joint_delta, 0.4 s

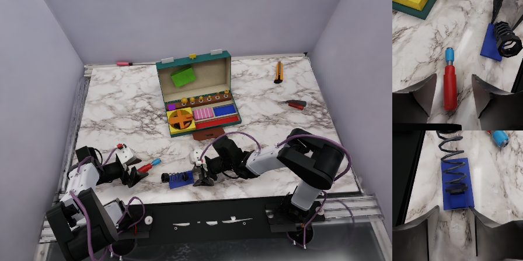R joints 52 100 31 33 -40 -23, 146 43 20, -13 89 -45, 99 12 -4, 49. L joints 26 66 23 -45 67 83, 183 241 61, 42 -81 -41, -87 -48 7, 59. Camera -127 40 890, 48 -1 -88, -5 -100 -2

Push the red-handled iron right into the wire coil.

R500496499535500502501 L549510496476514582501
